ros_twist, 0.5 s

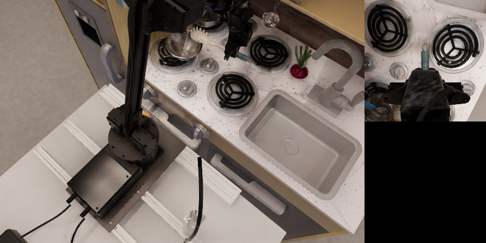R 335 -5 72, 11 -5 -99, -96 -25 -9, 13. Camera -101 -211 660, 32 27 -91, 65 -76 0

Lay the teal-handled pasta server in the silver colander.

twist: {linear: {x: -0.053, y: 0.132, z: 0.016}, angular: {x: 0.02, y: 0.09, z: 0.68}}
gripper: {position: 0.000}
